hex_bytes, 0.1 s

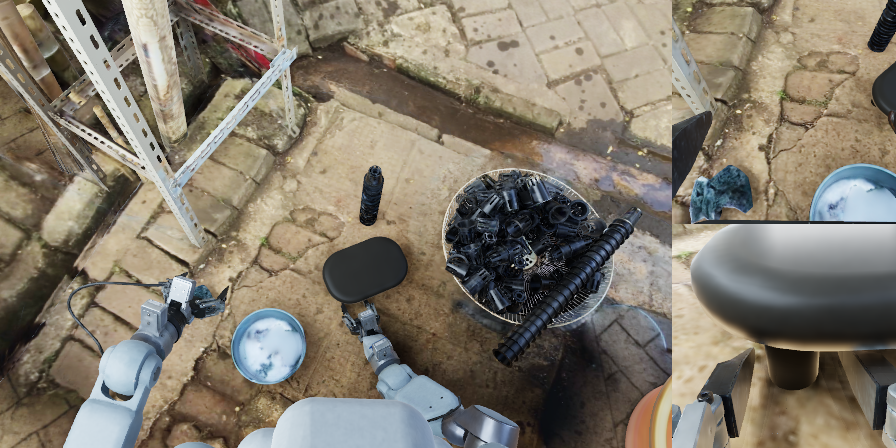R 54 1502 408, -38 32 87, 91 0 41, 54. L -281 1150 353, 26 61 75, 95 -3 -31, 101. Camera 1519, 1 92 39, 100 -1 0

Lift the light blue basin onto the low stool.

7D980B76480080080075574B81982B81777E79F175
